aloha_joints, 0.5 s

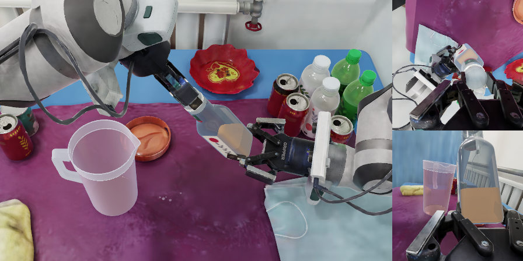R joints -13 26 2 -139 94 93 4, 473 -127 154, 27 96 0, 95 -26 18, 60. L joints -7 -6 -20 -129 -44 133 60, 469 -30 304, 4 -54 -84, 86 44 -25, 39. Camera 4 -3 849, 58 -5 -81, -3 -100 4
[-0.118, -0.111, -0.345, -2.249, -0.768, 2.320, 1.054, 0.44, -0.225, 0.458, 0.027, -2.434, 1.638, 1.617, 0.063, 0.68]

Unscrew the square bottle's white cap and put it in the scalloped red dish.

[-0.102, -0.108, -0.357, -2.245, -0.755, 2.316, 0.014, 0.00, -0.225, 0.457, 0.027, -2.434, 1.637, 1.618, 0.063, 0.23]
